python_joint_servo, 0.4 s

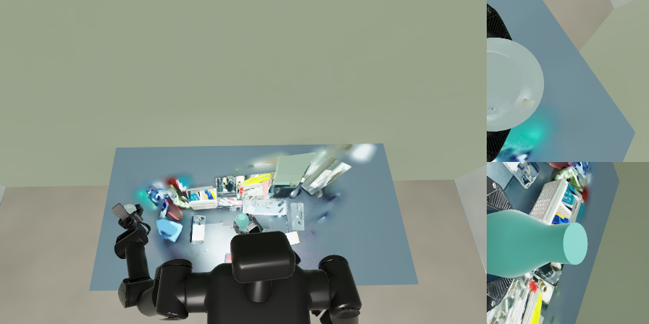R joints 22 -16 39 -110 1 21 -8, 301 45 166, 71 45 -54, 55 -84 1, 64. L joints 5 32 14 -67 50 22 18, 365 645 84, 49 47 -74, 69 -73 0, 85. Camera 39 38 1516, 39 -1 -92, -2 -100 0
right.servo_j([0.377, -0.281, 0.674, -1.913, 0.024, 0.358, -0.147])
right.gripper.move(0.064)
left.servo_j([0.094, 0.557, 0.243, -1.172, 0.881, 0.379, 0.320])
left.gripper.move(0.085)

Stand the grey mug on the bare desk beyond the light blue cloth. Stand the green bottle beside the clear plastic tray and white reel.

right.servo_j([0.271, -0.263, 0.746, -1.720, -0.020, 0.258, -0.179])
right.gripper.move(0.023)
left.servo_j([-0.076, 0.519, 0.159, -0.839, 0.785, 0.228, 0.189])
left.gripper.move(0.043)
